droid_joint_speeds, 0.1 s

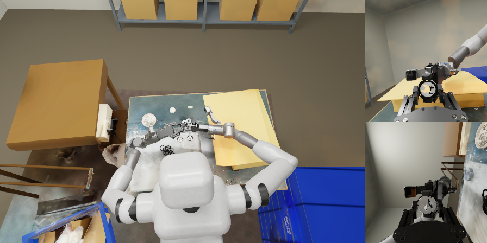R joints 44 50 -73 -88 130 37 30, 424 -15 220, 20 98 3, 7 1 -100, 39. L joints -20 29 36 -74 -52 -26 -64, 421 4 219, 13 -93 34, -98 -16 -8, 37. Camera -84 20 1268, 46 -3 -89, -10 -99 -2

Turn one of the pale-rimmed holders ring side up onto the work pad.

[0.00, 0.01, 0.00, 0.01, -0.01, 0.01, 0.02, 0.30, 0.00, 0.00, 0.00, 0.00, 0.00, 0.00, 0.00, 0.60]
